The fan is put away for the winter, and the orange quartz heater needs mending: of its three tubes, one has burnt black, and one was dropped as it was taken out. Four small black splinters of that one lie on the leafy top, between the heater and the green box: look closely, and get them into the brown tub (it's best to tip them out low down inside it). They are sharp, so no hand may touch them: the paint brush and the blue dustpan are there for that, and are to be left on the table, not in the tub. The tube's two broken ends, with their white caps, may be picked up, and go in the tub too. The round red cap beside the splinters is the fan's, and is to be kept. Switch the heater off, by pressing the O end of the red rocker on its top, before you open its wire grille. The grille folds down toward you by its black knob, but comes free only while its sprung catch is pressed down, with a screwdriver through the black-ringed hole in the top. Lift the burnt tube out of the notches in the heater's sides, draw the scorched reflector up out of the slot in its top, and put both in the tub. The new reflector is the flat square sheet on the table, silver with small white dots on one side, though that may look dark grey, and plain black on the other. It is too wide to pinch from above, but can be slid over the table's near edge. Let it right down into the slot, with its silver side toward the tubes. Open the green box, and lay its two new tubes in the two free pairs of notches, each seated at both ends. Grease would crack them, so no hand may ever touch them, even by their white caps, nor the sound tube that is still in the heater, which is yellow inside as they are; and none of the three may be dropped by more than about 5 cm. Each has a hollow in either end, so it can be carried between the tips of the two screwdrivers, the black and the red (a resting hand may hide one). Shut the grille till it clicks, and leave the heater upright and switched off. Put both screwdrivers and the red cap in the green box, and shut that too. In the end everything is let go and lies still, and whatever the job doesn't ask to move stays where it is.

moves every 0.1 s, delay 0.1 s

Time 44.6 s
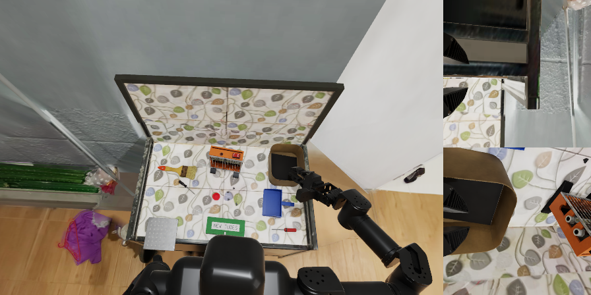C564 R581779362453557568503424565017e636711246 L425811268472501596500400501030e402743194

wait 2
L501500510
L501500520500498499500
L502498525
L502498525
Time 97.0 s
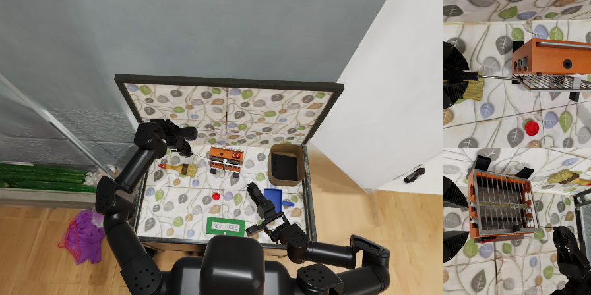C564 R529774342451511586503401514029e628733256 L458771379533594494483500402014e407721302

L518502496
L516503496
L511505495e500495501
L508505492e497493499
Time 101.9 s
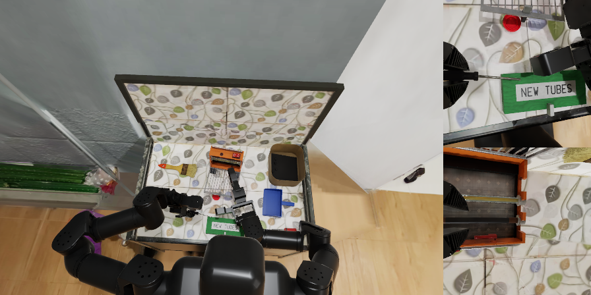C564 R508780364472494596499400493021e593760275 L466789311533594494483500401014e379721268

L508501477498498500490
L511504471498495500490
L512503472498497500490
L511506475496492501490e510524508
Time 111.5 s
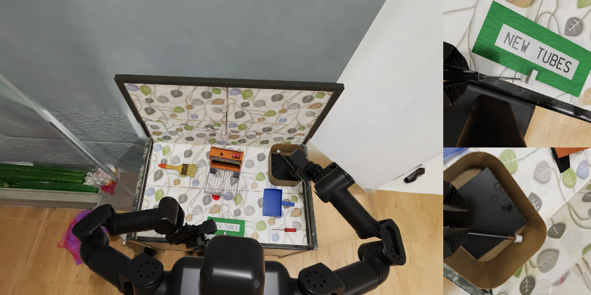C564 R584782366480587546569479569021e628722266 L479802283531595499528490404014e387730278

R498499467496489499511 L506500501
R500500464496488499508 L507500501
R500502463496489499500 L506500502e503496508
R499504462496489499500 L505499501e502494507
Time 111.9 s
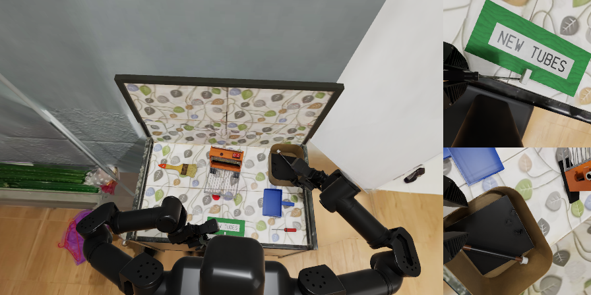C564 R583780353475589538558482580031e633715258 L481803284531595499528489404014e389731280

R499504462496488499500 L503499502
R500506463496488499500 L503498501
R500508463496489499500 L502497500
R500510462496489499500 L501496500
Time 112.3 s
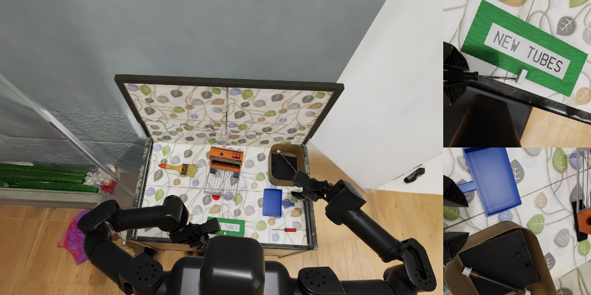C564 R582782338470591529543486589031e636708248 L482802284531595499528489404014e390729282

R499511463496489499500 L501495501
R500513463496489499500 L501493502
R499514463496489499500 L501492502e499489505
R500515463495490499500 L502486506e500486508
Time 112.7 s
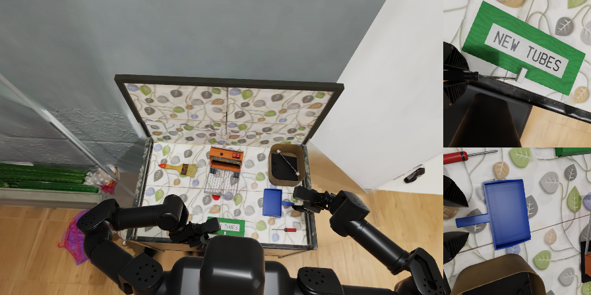C564 R582786323467592519528490595031e637702240 L482800284531595498528489405014e390728283

R499515463495490499500 L501482508
R500515465496490499500 L501481512
R499515465496490500500 L502478519
R499515465496490500500 L502475525
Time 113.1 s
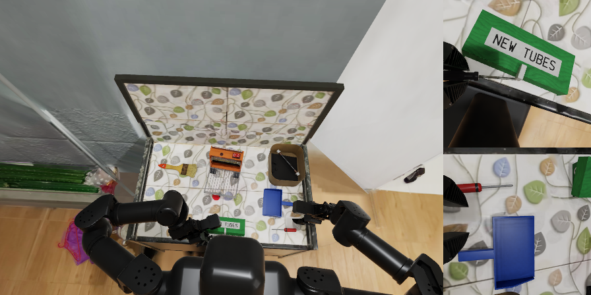C564 R581791310466594509513495599031e637697235 L482793287531595497527488405014e390723286

R500516470496492499500 L503478531
R500516476496493499500 L503482534
R499518486498496500500 L503488534e506485511
R499519494 L503493532e505487509
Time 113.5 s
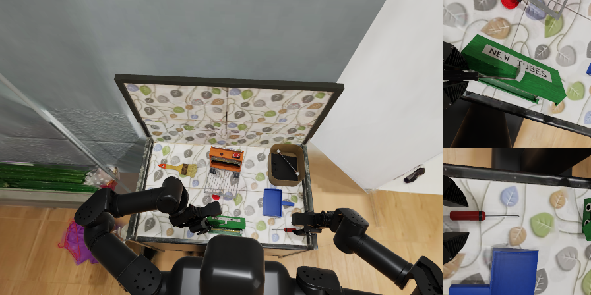C564 R581798299467594501502499600031e637695234 L483785298531595497527488404014e393718291

R499515497 L501496523
R499507499 L501500517
R500502500 L502502516
L502502513e502492503
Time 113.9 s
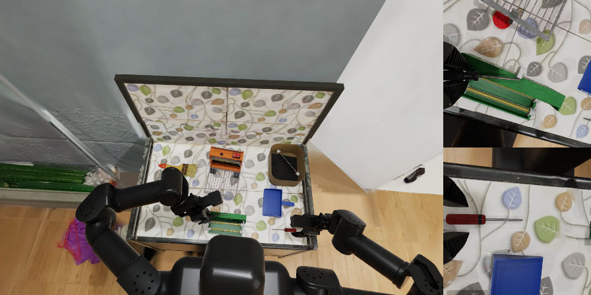C564 R581802298466594501502500600031e637697235 L484784308531595498527489404014e395715294

L502502509e500489502
L500502508
L500503507
L501503507
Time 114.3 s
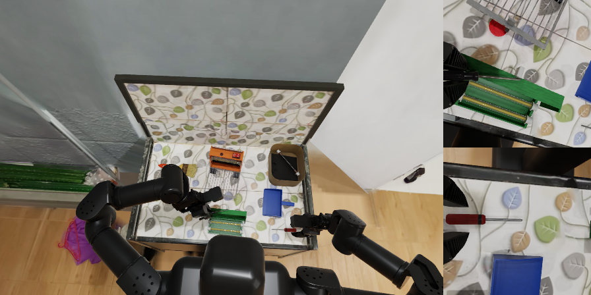C564 R581803298466594501502500600031e637697235 L484785311531595499528490404014e395713295

L501503506
L501503506e501491502
L501502503e500491501
hold
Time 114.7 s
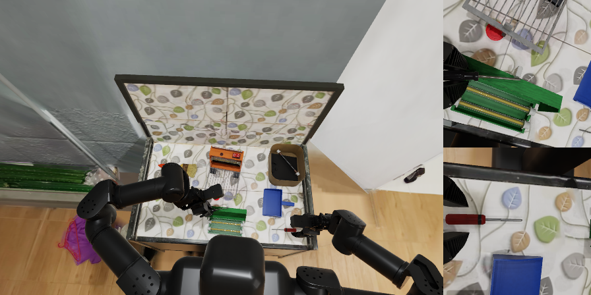C564 R581803298466594501502500600031e637698235 L485786314532595499527489404014e396712295

hold
hold
R498508500 L497500495
R496516500500501500500 L495499490
R497519498 L493498488
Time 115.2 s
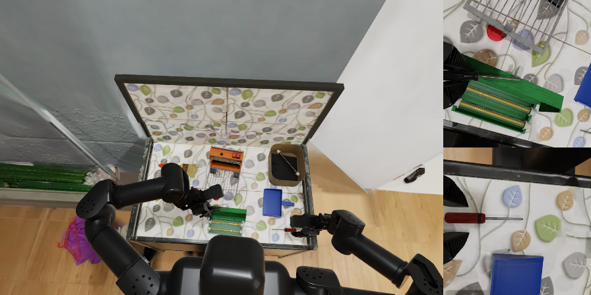C564 R581805299466594501502499600031e637699236 L484786313531595499527490404014e395711295

R499519498 L493497489
R500511499499501500468 L495498493e493493493
R499504499499500501468 L498499497e496494496
R500500500500500500478
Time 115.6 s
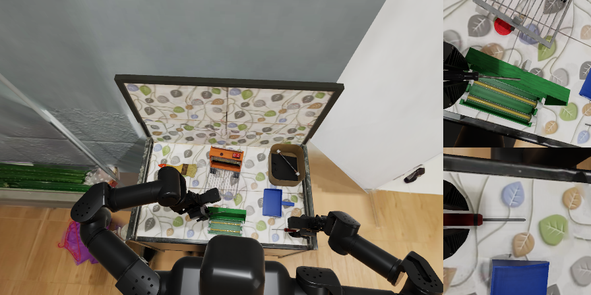C564 R580810298466594501503500600019e637702238 L482785310531595498527489404014e393709293

R500500500500500500486
R500500499500500500486
R500500499500500500486
R500492499
R500484499
R500473501
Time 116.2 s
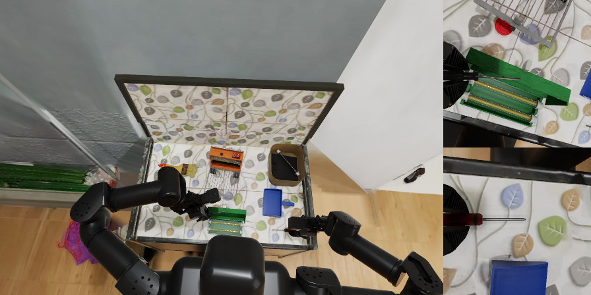C564 R580809298466594501503500600015e637701237 L482785310531595499527489404014e393709293

R500467502
R500470503
R500477502 Le498493498
R500487501 Le498493498
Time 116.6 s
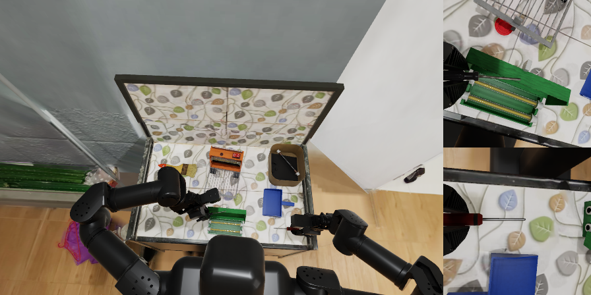C564 R580798298466594501503500600015e637695234 L482785309531595498527489404014e393709293

R500495502
hold
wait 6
R487499498497501500490 L494499502500502499490
R475498497495502500490 L487498504500504499490
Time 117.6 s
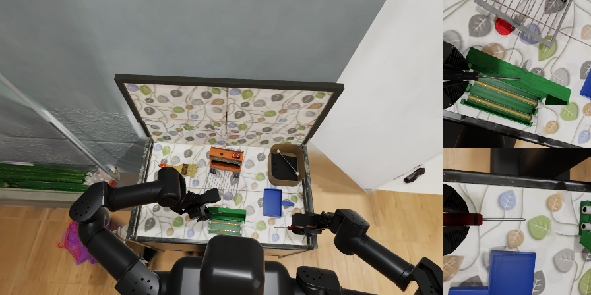C564 R580795298466594500504501600016e636695234 L481785310532595498527489404014e392707292

R457496496493501501490 L481497505499505499490
R448496495491502501490 L479496505499506499490
R448498495492502502490 L475495506499507499490
R455500496493502501490 L474495507498508499490
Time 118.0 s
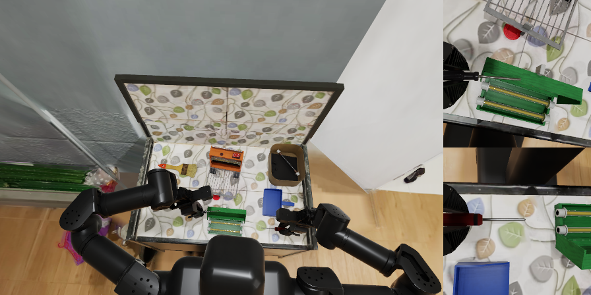C564 R563795296466593490508513599016e636708244 L473784312533594494518487402014e387707285

R470515492496501501490 L469496508498510499490
R479528489 L464496508498511498490
R489533488 L465502502497510499490
R490530491 L468508499497510499490
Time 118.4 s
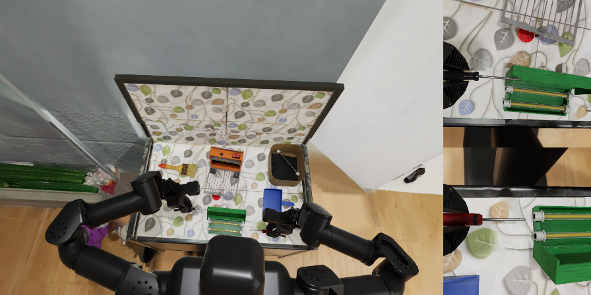C564 R551802294464592487509517598016e633721253 L460782316533593486502484401014e380705275

R496517496 L479519488498508499490
R499506496 L485528481499504499490
L499532472498503499490
L506533471
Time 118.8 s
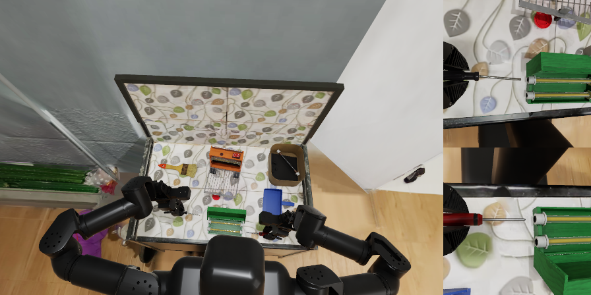C564 R549807293464592486509518598016e632725254 L452790311533593482492483402013e377707267

L509527474
L507523479
L507521487
L508522491
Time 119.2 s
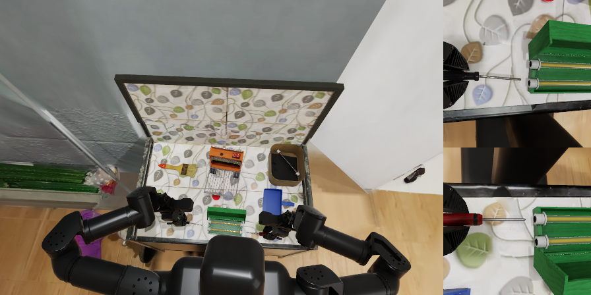C564 R549807293464592486509518598016e632725254 L455801303533593481492483402013e376710265

L506513495
L502505497
hold
hold
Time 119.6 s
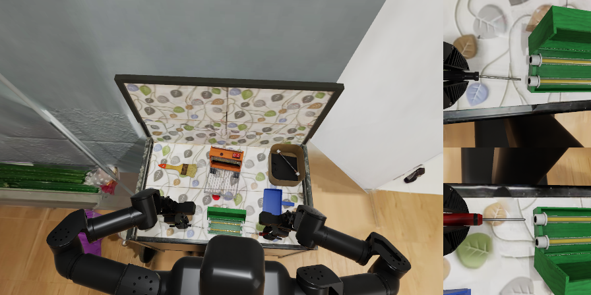C564 R549808292464592486509518598016e631725254 L456805301533592480492482402013e377711268

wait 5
R497499501500500499490 L503499499499499501490
R494498501500499498490 L505499498
R491497501 L506498499
R492499500 L506499500
R492500500 L507499500
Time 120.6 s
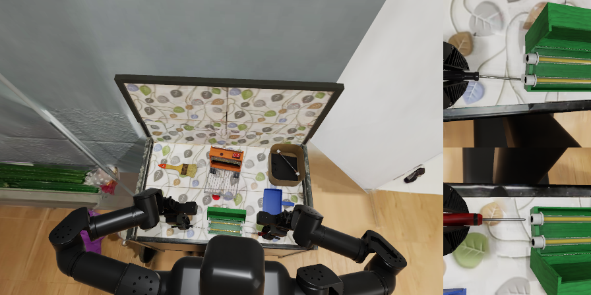C564 R548807293466593486509518598016e630727256 L458805301532592479493481402014e378712270

R491499500 L507499500
R491499501 L508499500
R490499501 L508500500
R494495501 L505495500
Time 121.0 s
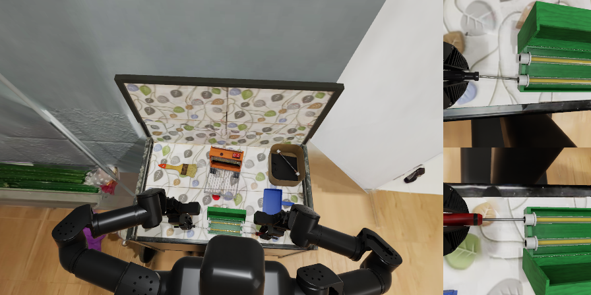C564 R545807293466593486509518598016e629730258 L461805300532592480493481402014e379712272

R497490500 L501490500
R499487501 L500488502
R499487502 L499487502
R500492502 L499492502
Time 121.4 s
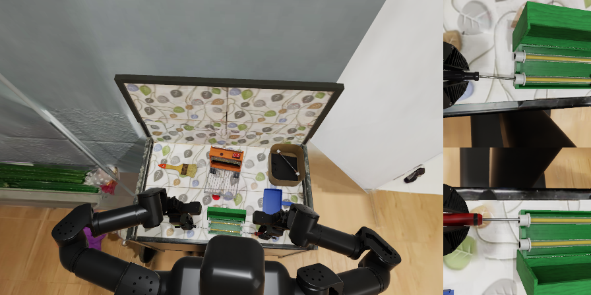C564 R544804292466593486508518598016e628730260 L462802300532592479492480402014e379711273

R500496502 L500496502
R500499500 L500498502
R499499500 L499498502
L499499502
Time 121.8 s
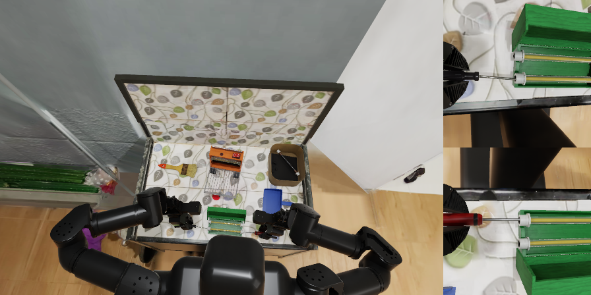C564 R544803293466593486508518598016e628729260 L462801300532592479492481402014e379710272

L499499502
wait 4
R500486502 L500486503
R500473504 L500473504
R499462509 L501461508
R500457509 L501456509
R499457519 L501458519
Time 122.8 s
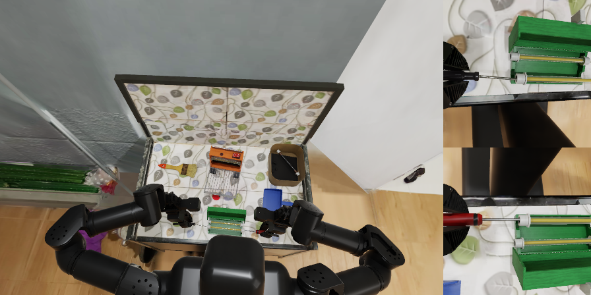C564 R544792293466593485509519598016e628726263 L462789301532592478492480402014e379707272

R500461528503500501490 L502462527
R501476535e498482515 L502475534503500500490
R502488537 L502487538503500500490
R503495530 L502494531e508503515
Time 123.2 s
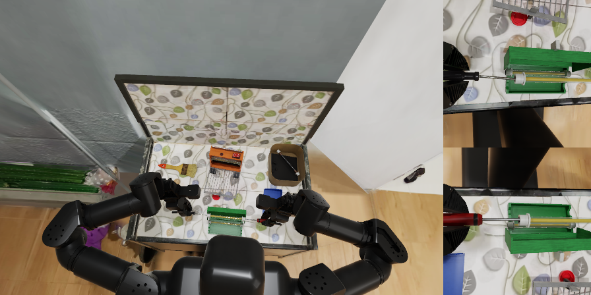C564 R544779305465593487508517598016e627721269 L463777312532593480492482402014e381703276

R503498531501501500490 L502497531501500500490e508505516
R502500534 L503500533
R502500531501500500490 L503501531501500499490
R501500531 L501501531
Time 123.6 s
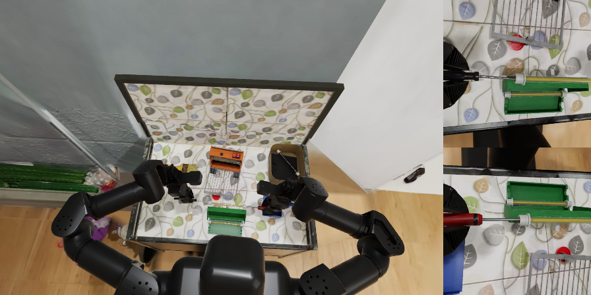C564 R545778318465593489508515598016e625719274 L464775326532593482492484402014e385704282

R500500534501500500490 L499501532501500500490
R500500532 L499501530
R498499528501502499490 L498501530500501500490
R497499527501503499490 L497500533501502500490
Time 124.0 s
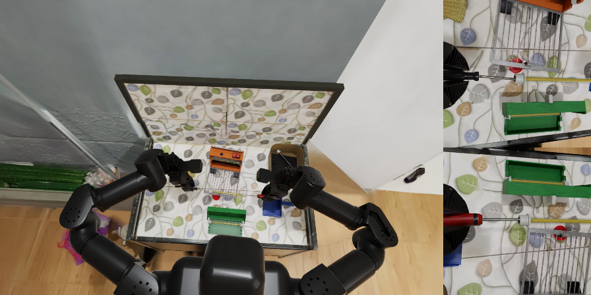C564 R546778331465593490509514599016e622718279 L464775339533593484491486401014e389704288

R496499527501503500490 L497500535501502500490
R495499527502503500490 L496500535501503500490
R494498526502503500490 L494500535501503500490e515508515
R493497527502503500490 L494501534501502500490e515509515
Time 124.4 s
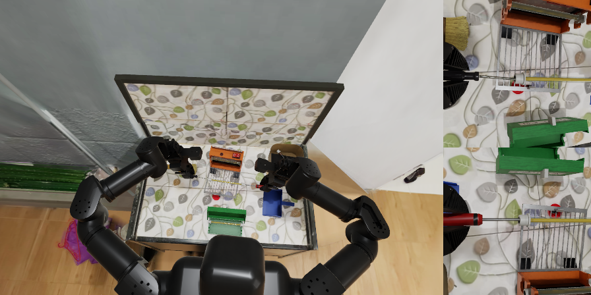C564 R544777342465593494513511598016e617718285 L462774353532593484487488402014e394704294

R495498527501503500490 L496500534501502499490
R495499523501503500490 L497500530501502500490
R497500519 L497500525501501500490
R498500515501502499490 L498500519
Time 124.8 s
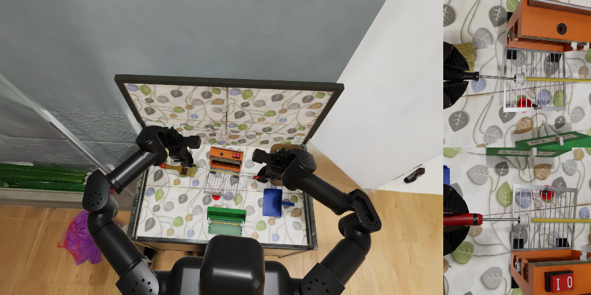C564 R542776352464593497517509598016e612718290 L460773366532594485483490402014e401706300

R498500510 L499501513501501500490
R500500510 L501501511
R502501510 L502502509
R502501509 L502502508
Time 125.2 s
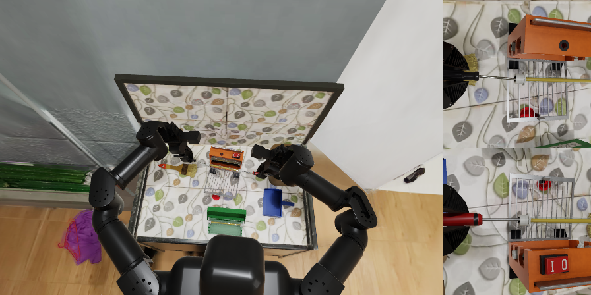C564 R541776356465594498518509598016e610718292 L460773372532594486482491402014e405706303

R501502508 L502502507
R502501508 L502501507
R502501507 L503501507
R502501507 L502502507
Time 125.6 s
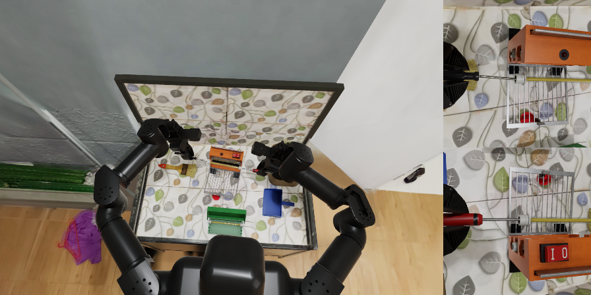C564 R542776359465594498519509598016e608718294 L460774375532594486482491402014e407707305

R501501505 L502502505
R501501502 L501501502
hold
L502501499
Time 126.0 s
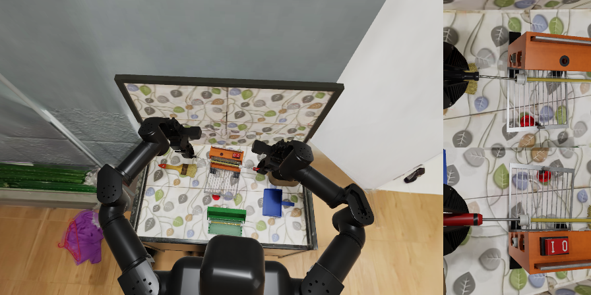C564 R542776361465594499519509598016e607717294 L461774377532594486482491402014e410707306

L502501499
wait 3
R500498506 L502501505
R501497512 L502501510
R502498515 L502500513
R502500515 L502500514
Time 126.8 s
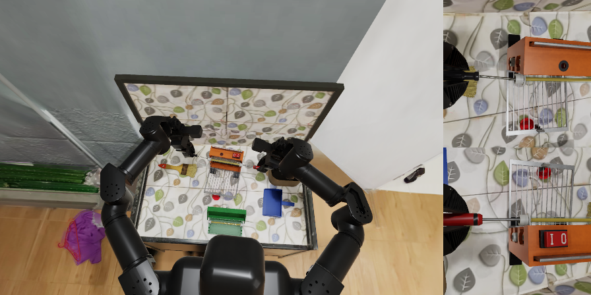C564 R542776364465594498518509598016e606717296 L461774379532594486482491402014e412707307

R501500509 L502500509
R501500507 L501500507
R501500508 L501500508
R501500507 L502501508
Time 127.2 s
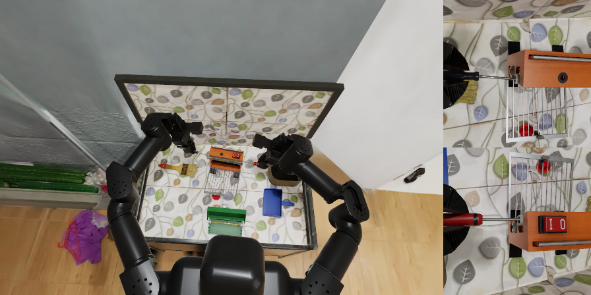C564 R543776368465594498518509598016e604716297 L462774383532594486482491402014e417708310

R501501506 L501501506
R500503503 L500503503
R500505501 L500505501
R500507500 L500507500
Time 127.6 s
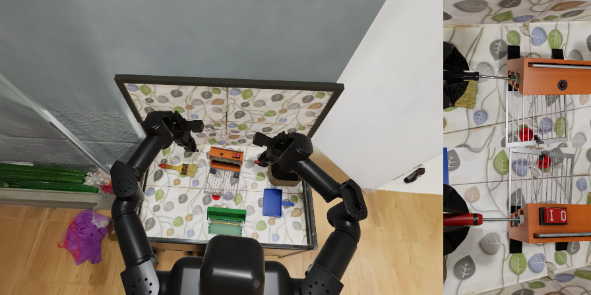C564 R544777370465594498519509598016e603716298 L463775385532594485482491402014e420709311

R500508500 L500508501
R499508500 L500507500
R499505500 L500504500
R499502500
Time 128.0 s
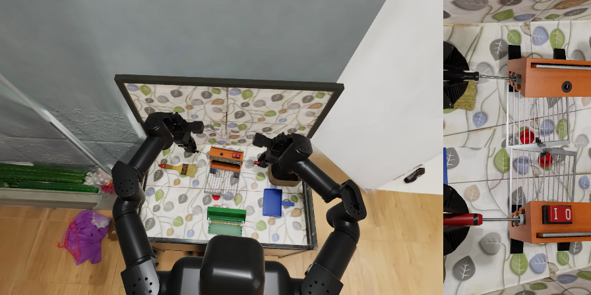C564 R544779370465594498519509598016e603717298 L463777385532594486482491402014e421710311

hold
hold
R505501499 L494501501
R511501498 L489501502
R516501497 L486501502
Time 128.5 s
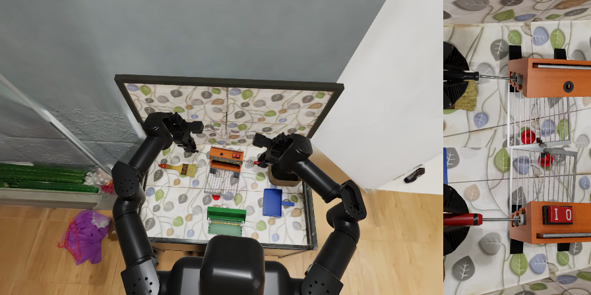C564 R544779370465594499518508598016e603718297 L461778386532594486482491402014e421710311

R515501497 L486500501
R510502493 L488501498
R507503489499499500490 L489502495
R504503486 L494502490499499500490
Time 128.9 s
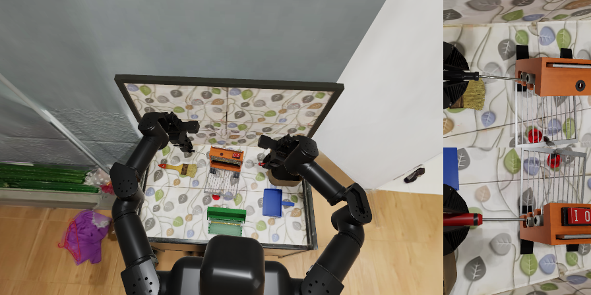C564 R549780368465594498518509598016e607718295 L457778386532594486482491402014e419710310

R503503484 L497503487
R502506473499499500490 L498504479
R503507463498498501490 L498505472499499500490
R504510449498498501490 L498507457498498500490
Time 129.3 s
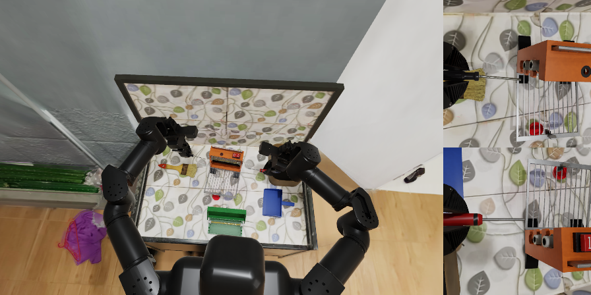C564 R550782359465594496517510598016e612718290 L456779379532594485483490402014e410710306

R505512440498498500490 L500508445498498500490
R504513435497497500490 L499510437497499501490
R504513434498496501490 L500510434497499500490
R505513435498497501490 L500511434498499500490
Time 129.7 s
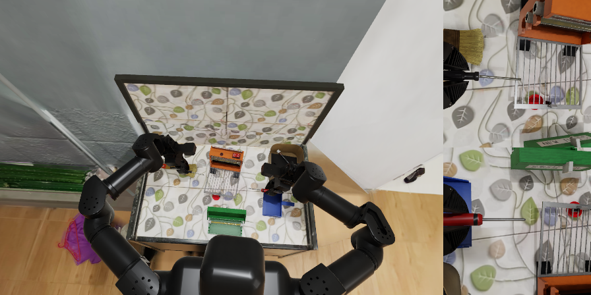C564 R552787335465593492513513598016e623720277 L455783357532593484487487402014e395709294

R505513436497497500490 L499512434498499500490
R504513442497497500490e516501467 L500512433497499500490
R503514447498497500490e513500470 L500512434497498500490
R498525460 L501513439497498500490e483507466
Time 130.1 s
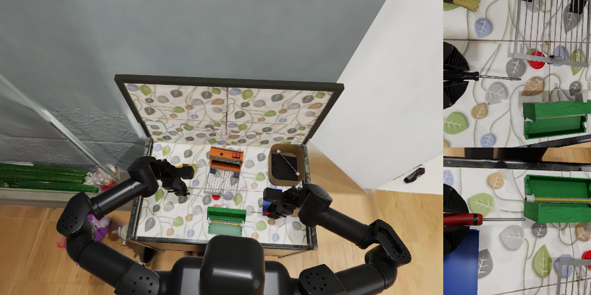C564 R553792311465593488509516598016e630720263 L454788331533593482490485402014e383710279

R494535471 L500514444497499501490e487507469
R492535482 L503524459
R491529490 L505534471
R495516497 L506535481
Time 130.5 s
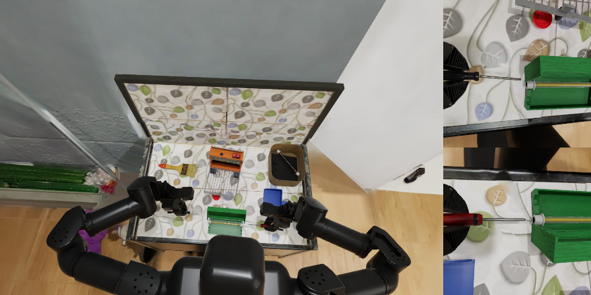C564 R551805301465593487508516598016e631723259 L455796313532593481492483402014e378712270

R499505497 L507529488
L505516496
L500506498
L499501500
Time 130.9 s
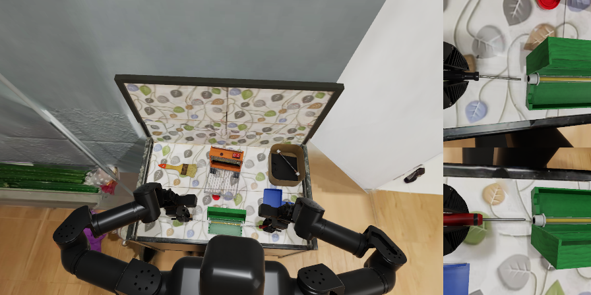C564 R550807301465593487508517598016e630725259 L457805309532593480492482402014e379715271

hold
hold
R498500501 L502500499
R496500501499500499490 L504500500
R494500501 L506500499
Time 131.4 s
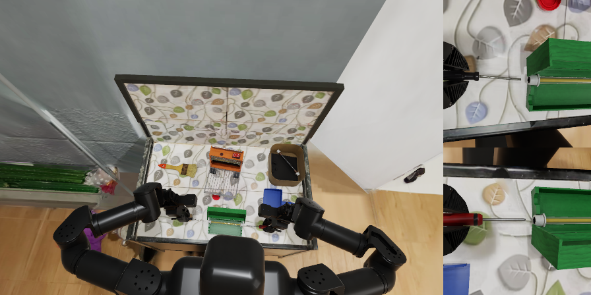C564 R549807300465593487509517598016e630725260 L457805309532593480492482402014e379716271

R494500502 L506500500
R494501501 L507499500
R492500501 L508499500
R492500501 L508499499
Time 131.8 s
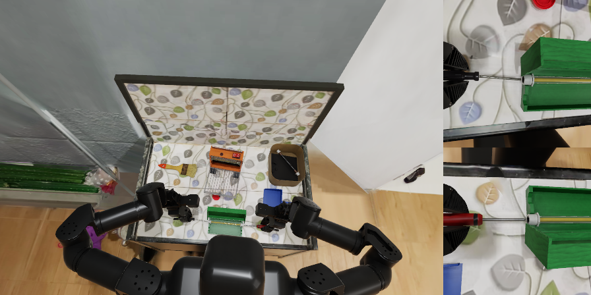C564 R547807301466593486509518598016e628727262 L460805309532593480492482402014e380716273

R491500501 L508500499
R495495501 L505495500
R498490501 L502490500
R499488502 L501488501
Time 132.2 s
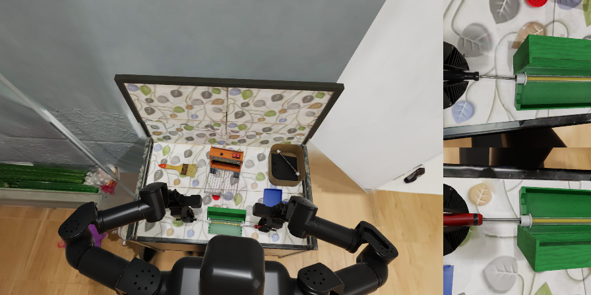C564 R544806301466593486508518598016e627729264 L462805308532593480492481402014e381717275

R500488501 L500488502
R500492501 L499492502
R500497501 L499496502
L499498501
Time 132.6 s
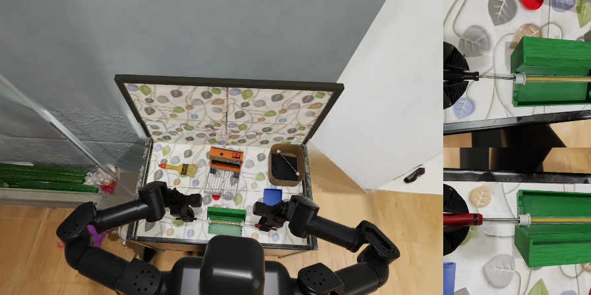C564 R544803301466593486509518598016e627728264 L462801308532593480491482402014e381716275

L499498501
L499498501
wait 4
R500487501 L500487500
R500474501 L501475500
